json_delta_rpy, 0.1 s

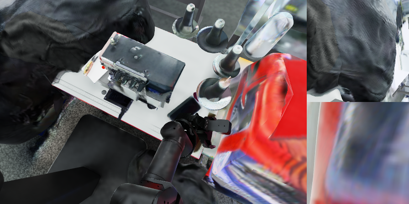R 413 -564 14, 14 -70 -70, -98 -20 1, 96. L 363 334 307, 80 -20 -57, -26 -97 -2, 107. Camera 220 -345 783, 26 13 -96, 44 -90 0

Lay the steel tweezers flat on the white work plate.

{"right": {"position": {"x": -2.4, "y": -0.9, "z": -1.0}, "rotation": {"roll": -0.1, "pitch": 0.1, "yaw": -3.0}}}
